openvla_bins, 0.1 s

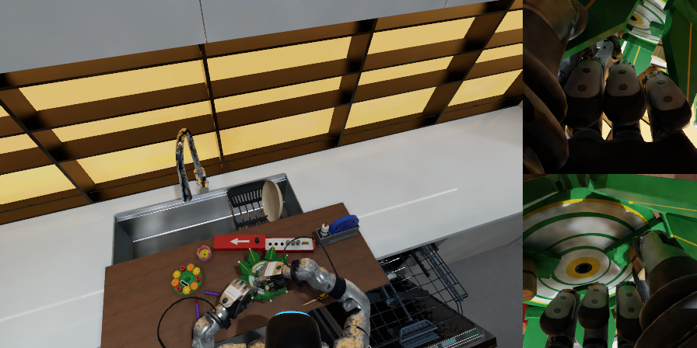R 18 380 898, -17 91 39, 94 27 -22, 14, tips 14 -93 141, 11 -117 139, 12 -90 92, 28 -90 92, 44 -95 87. L -20 389 859, 68 38 62, 38 -91 15, 4, tips -4 104 130, -7 119 129, 0 97 84, 14 99 85, 28 102 82. Camera 1038, -1 -63 -78

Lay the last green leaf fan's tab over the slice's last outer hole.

128 128 128 128 128 128 20 128 128 128 128 128 128 128 128 128 128 128 128 128 128 128 128 128 128 128 128 128 71 127 124 130 127 132 130 128 128 128 128 128 128 128 128 128
